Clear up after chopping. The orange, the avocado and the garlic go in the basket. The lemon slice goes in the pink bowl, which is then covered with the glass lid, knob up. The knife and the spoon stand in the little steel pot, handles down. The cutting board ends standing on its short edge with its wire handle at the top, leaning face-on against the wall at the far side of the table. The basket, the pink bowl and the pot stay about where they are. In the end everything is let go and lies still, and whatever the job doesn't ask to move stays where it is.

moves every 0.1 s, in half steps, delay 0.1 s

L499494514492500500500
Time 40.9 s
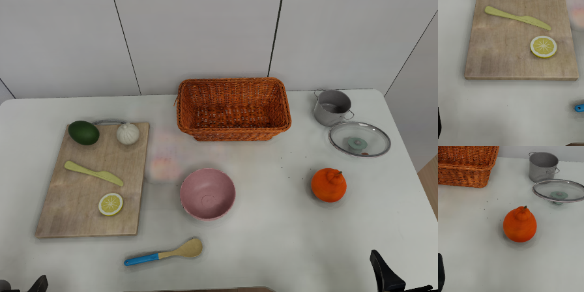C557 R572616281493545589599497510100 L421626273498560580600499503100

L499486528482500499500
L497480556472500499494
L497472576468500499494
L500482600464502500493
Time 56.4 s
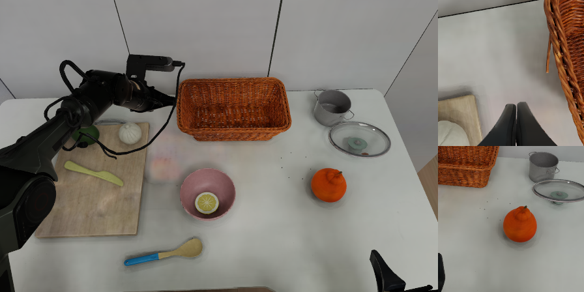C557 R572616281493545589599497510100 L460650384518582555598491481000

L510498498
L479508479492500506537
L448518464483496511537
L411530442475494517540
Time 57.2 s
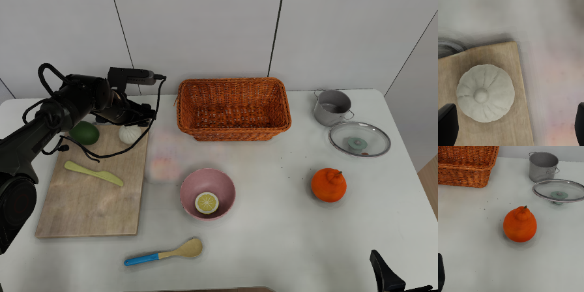C557 R572616281493545589599497510100 L444656373508591541599497486084

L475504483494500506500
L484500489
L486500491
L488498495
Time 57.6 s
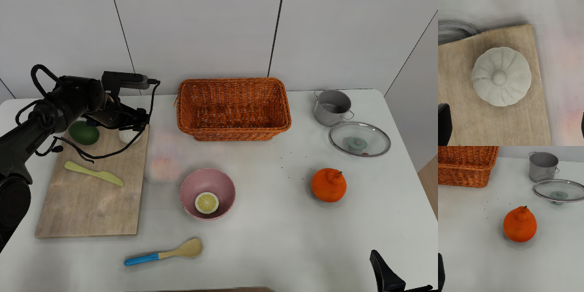C557 R572616281493545589599497510100 L442657372507592539599498486085

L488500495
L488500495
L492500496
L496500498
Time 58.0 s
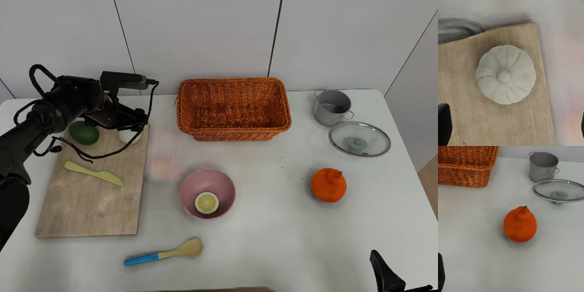C557 R572616281493545589599497510100 L441656371506592539599499486085

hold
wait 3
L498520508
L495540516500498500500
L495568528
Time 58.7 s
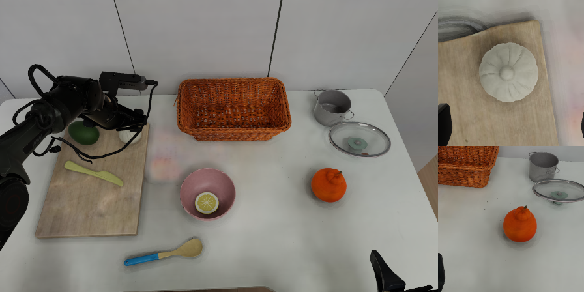C557 R572616281493545589599497510100 L441658371506592538599500486085

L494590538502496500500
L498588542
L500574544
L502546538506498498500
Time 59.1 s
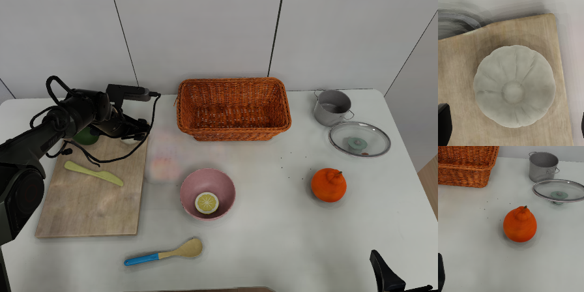C557 R572616281493545589599497510100 L440673375504593536599500487085

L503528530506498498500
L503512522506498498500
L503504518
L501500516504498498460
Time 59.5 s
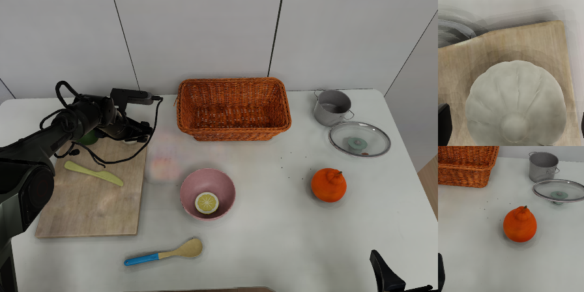C557 R572616281493545589599497510100 L440676377504593537599500487085

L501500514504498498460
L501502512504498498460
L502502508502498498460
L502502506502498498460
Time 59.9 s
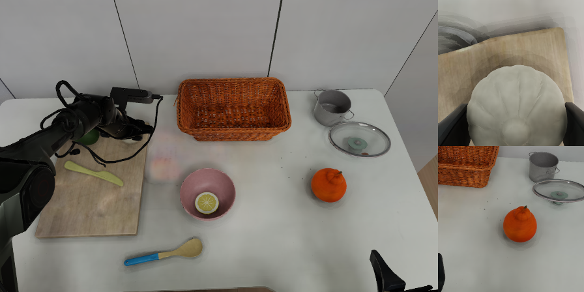C557 R572616281493545589599497510100 L440676378505592538599500488057

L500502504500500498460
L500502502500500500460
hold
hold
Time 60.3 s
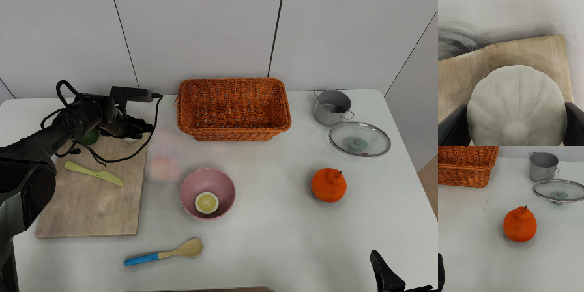C557 R572616281493545589599497510100 L440676379505592539599500488057

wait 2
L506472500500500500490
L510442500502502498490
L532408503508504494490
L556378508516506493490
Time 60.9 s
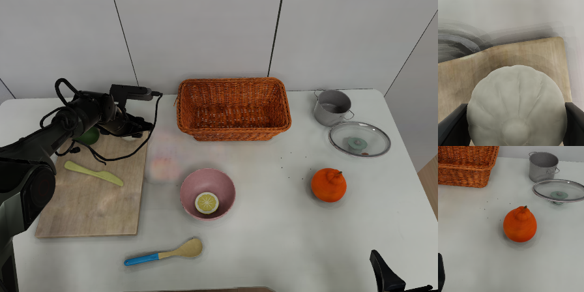C557 R572616281493545589599497510100 L440672379505592539599500488057

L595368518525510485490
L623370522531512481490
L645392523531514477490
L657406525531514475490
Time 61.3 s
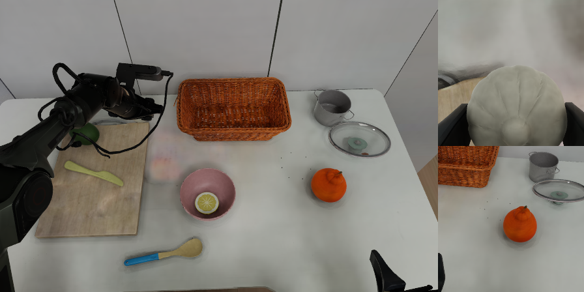C557 R572616281493545589599497510100 L456654383514585551598495481057

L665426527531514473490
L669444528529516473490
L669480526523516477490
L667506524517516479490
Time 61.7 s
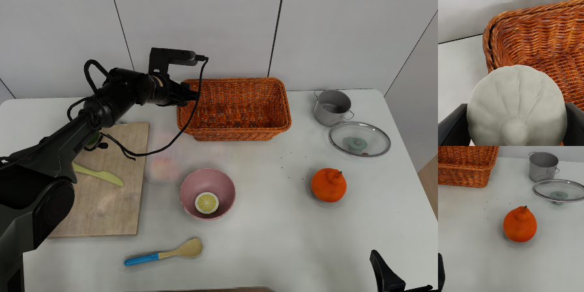C557 R572616281493545589599497510100 L482646389528573562595487471057

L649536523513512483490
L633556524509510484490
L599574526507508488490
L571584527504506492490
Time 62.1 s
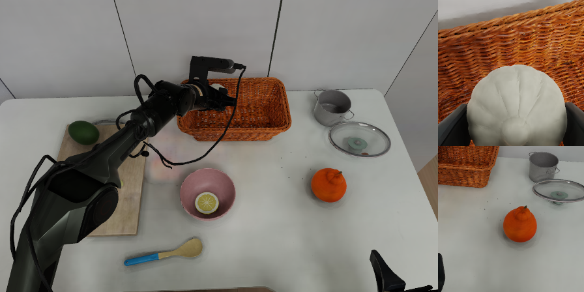C557 R572616281493545589599497510100 L503657393537568563592483465057

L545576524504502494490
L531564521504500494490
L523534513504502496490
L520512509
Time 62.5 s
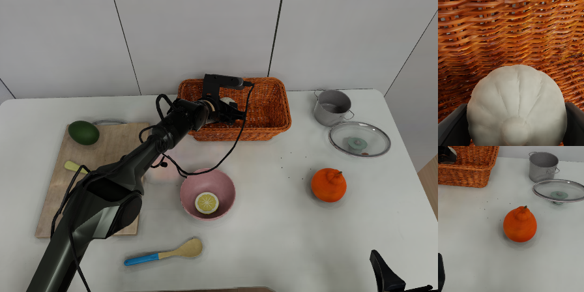C557 R572616281492545589599497510100 L507673397538568563592482464057

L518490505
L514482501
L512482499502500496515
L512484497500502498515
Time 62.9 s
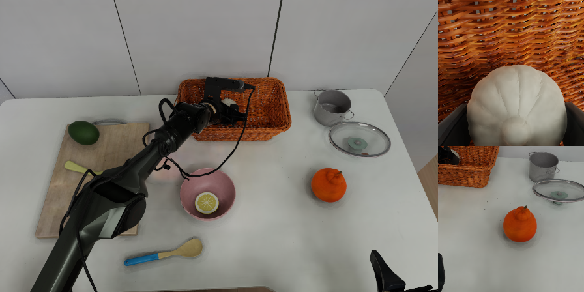C557 R572616281492545589599497510100 L507674398539566564591482464058

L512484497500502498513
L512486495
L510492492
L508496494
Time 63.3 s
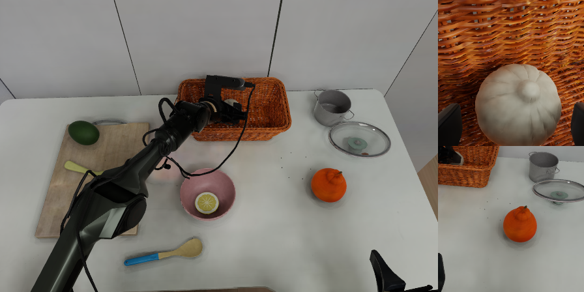C557 R572616281492545589599497510100 L508672398539566564591481464071

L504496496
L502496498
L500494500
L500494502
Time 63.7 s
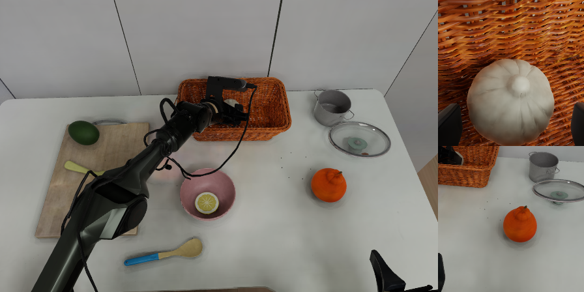C557 R572616281492545589599497510100 L509673397539566563591481464071

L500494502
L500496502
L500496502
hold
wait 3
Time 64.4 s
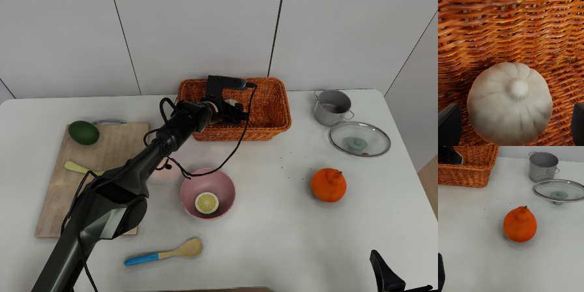C557 R572616281492545589599497510100 L509672397540566564591481463071

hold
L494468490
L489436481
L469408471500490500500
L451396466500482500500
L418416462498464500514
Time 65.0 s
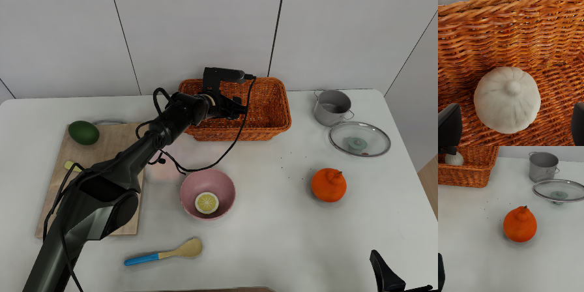C557 R572616281492545589599497510100 L505658393537567564592480467071

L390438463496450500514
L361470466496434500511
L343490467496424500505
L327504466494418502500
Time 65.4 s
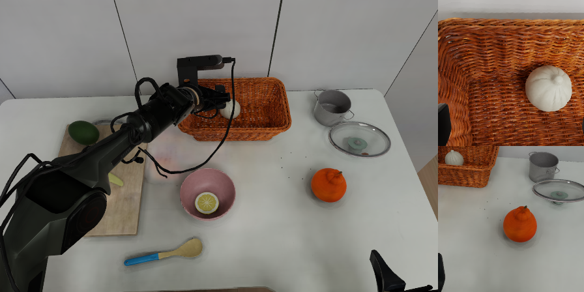C557 R572616281492545589599497510100 L486648387515568572598480499088

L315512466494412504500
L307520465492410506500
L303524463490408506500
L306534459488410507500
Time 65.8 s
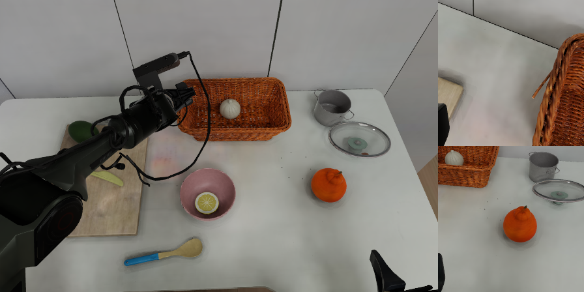C557 R572616281492545589599497510100 L458648382480570568587481546089

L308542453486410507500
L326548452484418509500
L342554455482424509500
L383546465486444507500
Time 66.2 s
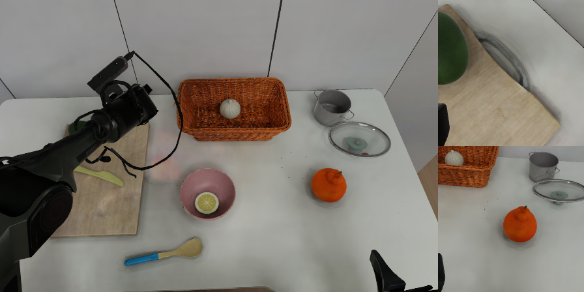C557 R572616281492545589599497510100 L431653376451573547559488580089

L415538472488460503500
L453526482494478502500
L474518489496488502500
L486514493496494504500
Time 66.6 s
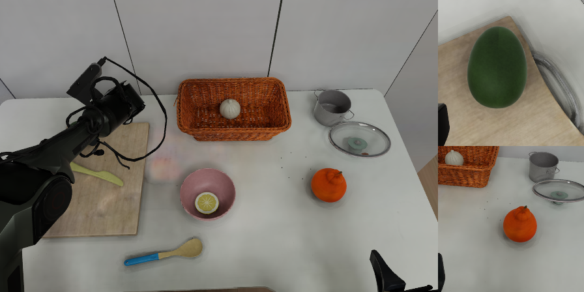C557 R572616281492545589599497510100 L422656373444574537545491589089

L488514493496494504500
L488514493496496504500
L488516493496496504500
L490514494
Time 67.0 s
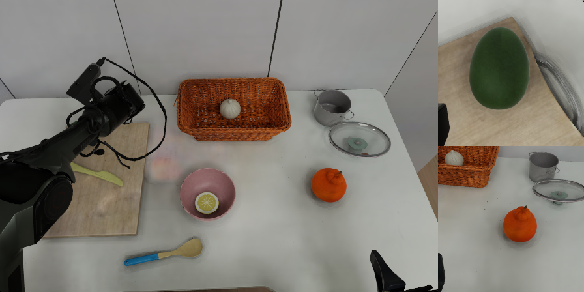C557 R572616281492545589599497510100 L422656373443574536545491589089

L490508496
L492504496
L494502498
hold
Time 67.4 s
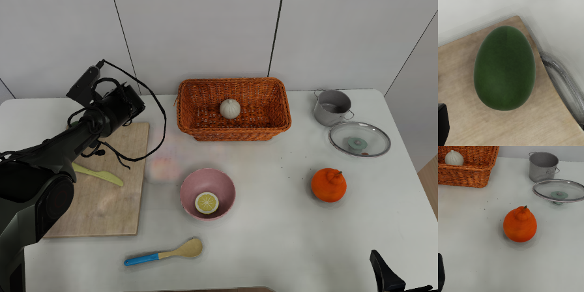C557 R572616281492545589599497510100 L421657372442574534543492590089

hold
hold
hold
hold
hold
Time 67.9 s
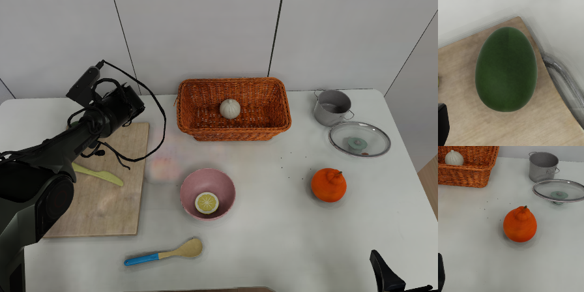C557 R572616281492545589599497510100 L421658372442574534543493590089

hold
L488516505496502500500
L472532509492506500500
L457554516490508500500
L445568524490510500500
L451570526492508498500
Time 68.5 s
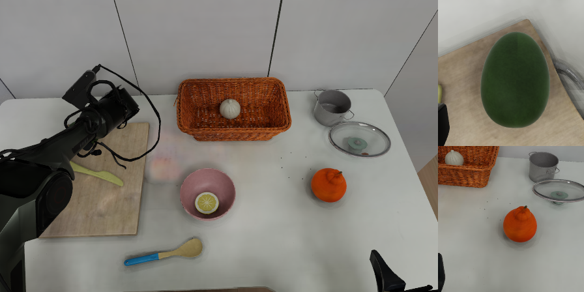C557 R572616281492545589599497510100 L414664373442575530544498590089

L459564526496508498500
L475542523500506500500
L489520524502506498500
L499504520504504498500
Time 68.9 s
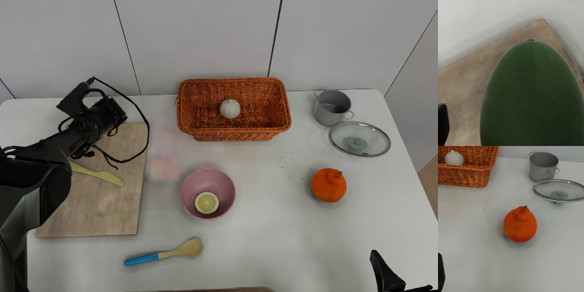C557 R572616281492545589599497510100 L407675374442576528546502589089

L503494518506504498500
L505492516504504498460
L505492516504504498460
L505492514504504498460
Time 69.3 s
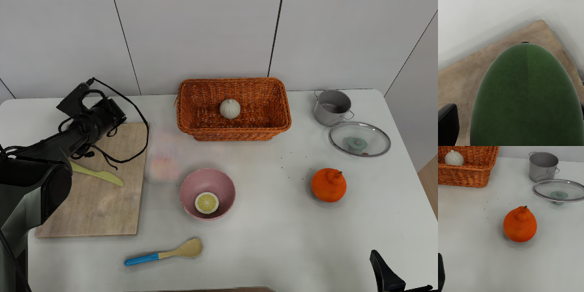C557 R572616281492545589599497510100 L407675375442576529546501589061

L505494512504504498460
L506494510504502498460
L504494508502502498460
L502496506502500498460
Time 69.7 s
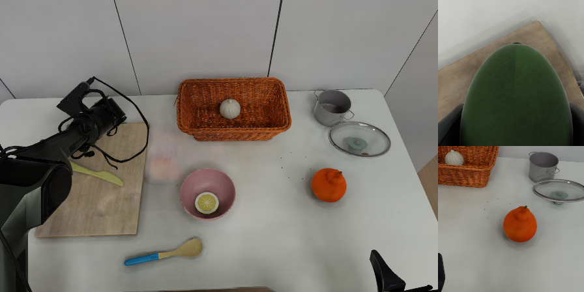C557 R572616281492545589599497510100 L407674376443576531547500588059

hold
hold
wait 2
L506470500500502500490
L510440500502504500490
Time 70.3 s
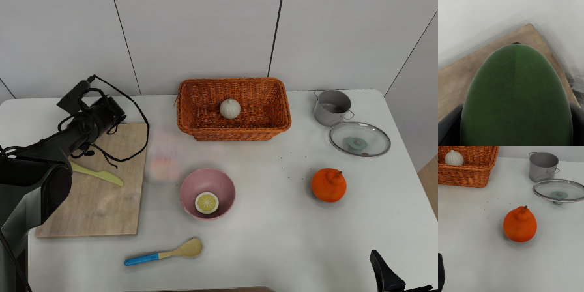C557 R572616281492545589599497510100 L407674377444576531548499588059

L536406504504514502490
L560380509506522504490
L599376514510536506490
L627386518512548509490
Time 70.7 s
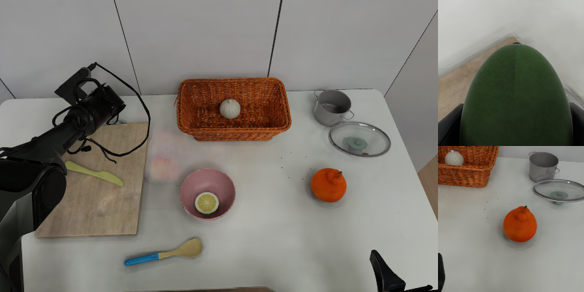C557 R572616281492545589599497510100 L414659379446575539557497582059

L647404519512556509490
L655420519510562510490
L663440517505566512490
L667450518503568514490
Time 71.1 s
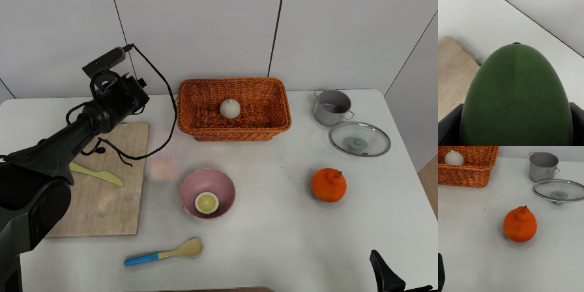C557 R572616281492545589599497510100 L438646382459571557579496561059

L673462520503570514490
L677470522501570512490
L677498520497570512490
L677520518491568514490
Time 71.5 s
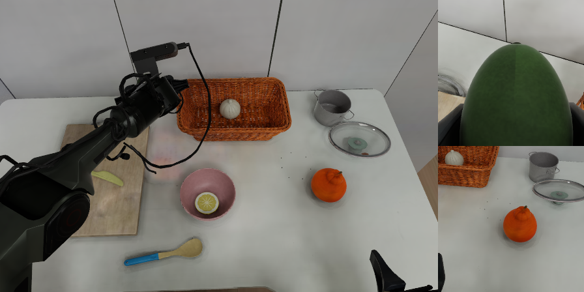C557 R572616281492545589599497510100 L465641387479569570596502527059

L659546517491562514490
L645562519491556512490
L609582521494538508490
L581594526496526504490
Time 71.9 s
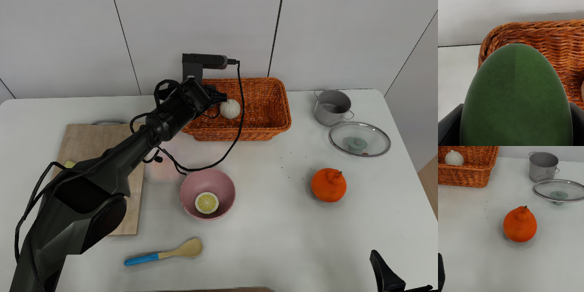C557 R572616281492545589599497510100 L488652390496572569599510496059

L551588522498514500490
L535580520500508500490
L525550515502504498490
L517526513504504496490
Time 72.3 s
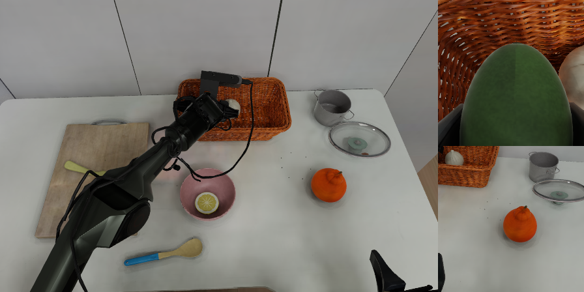C557 R572616281492545589599497510100 L493668393498574568599511491059

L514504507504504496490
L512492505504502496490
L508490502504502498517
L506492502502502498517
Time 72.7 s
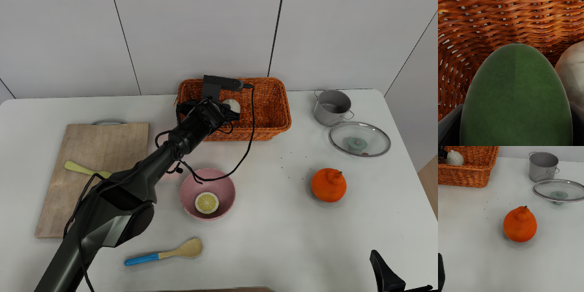C557 R572616281492545589599497510100 L494669394499573568599510490061

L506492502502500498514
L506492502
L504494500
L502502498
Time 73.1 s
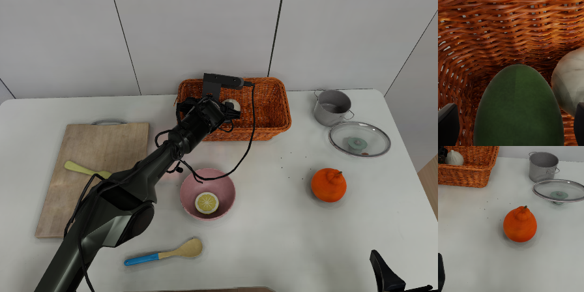C557 R572616281492545589599497510100 L495668395500572569599509490075

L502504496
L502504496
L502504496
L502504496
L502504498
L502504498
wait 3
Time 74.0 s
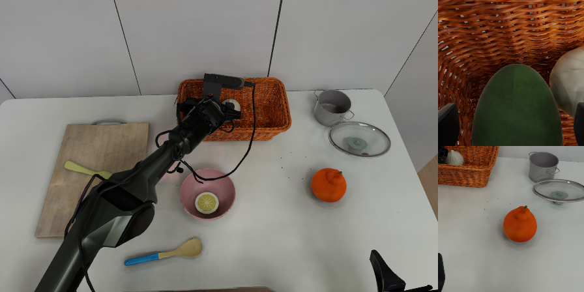C557 R572616281492545589599497510100 L495668394500572569599510490075

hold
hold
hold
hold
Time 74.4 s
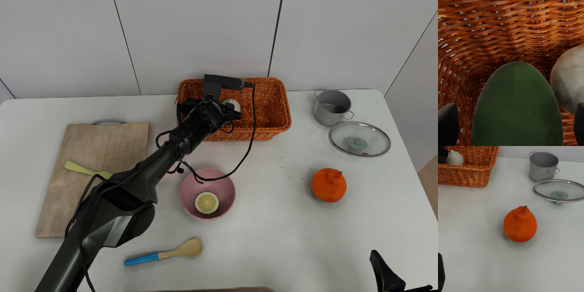C557 R572616281492545589599497510100 L495668394500572569599510490075

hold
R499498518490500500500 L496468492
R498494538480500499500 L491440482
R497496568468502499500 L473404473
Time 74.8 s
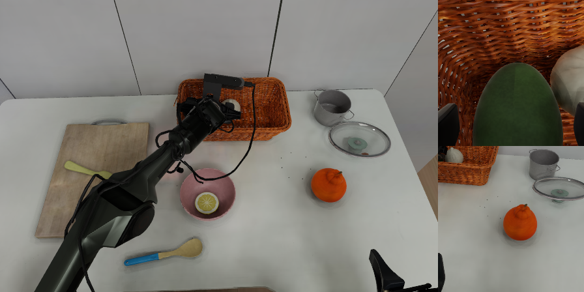C557 R572617283492551586599497510100 L494666393499573569599510490075

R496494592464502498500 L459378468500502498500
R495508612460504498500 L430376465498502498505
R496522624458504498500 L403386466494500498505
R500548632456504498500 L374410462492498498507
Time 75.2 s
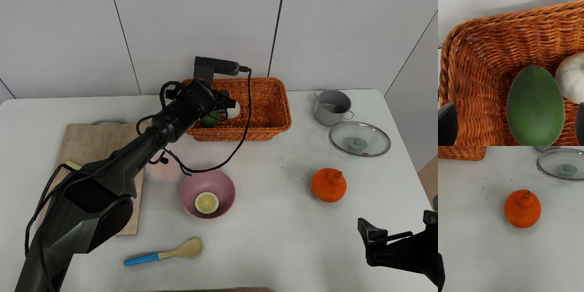C557 R571619299495571571600499508100 L487646387501574568599509488079

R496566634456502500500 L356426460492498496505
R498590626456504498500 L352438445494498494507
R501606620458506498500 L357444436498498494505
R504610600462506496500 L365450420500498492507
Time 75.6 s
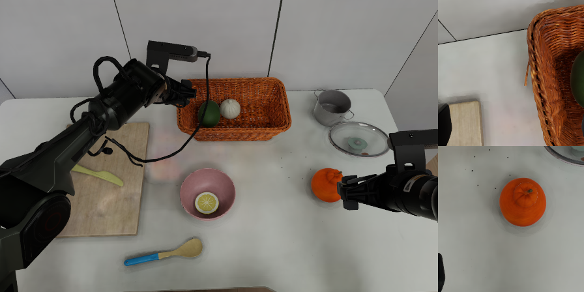C557 R570634319496588547600501506100 L463634379500577564599508490088

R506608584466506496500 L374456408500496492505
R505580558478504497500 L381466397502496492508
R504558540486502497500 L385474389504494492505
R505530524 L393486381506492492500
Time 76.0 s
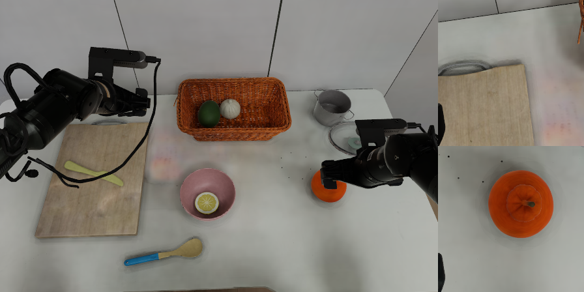C557 R570649329498595532600501503100 L442628362502578563600504492097

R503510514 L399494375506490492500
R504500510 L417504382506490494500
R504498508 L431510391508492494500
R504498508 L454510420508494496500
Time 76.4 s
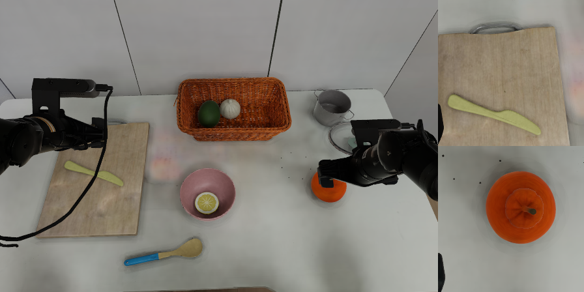C557 R570651330498595531600501503100 L428627341501576565600501497097

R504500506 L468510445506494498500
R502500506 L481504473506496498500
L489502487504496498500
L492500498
